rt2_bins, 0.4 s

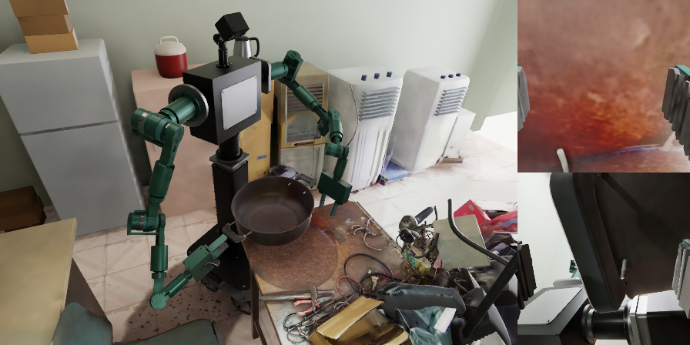R 280 -402 126, 18 95 25, -21 28 -94, 66. L 485 101 39, -6 -20 -98, 95 -31 1, 66. Base. Camera 868 -1000 1015, -48 67 -56, 82 58 0

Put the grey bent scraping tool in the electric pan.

0 128 128 128 128 128 128 46 119 122 127 106 139 130 43 128 128 128
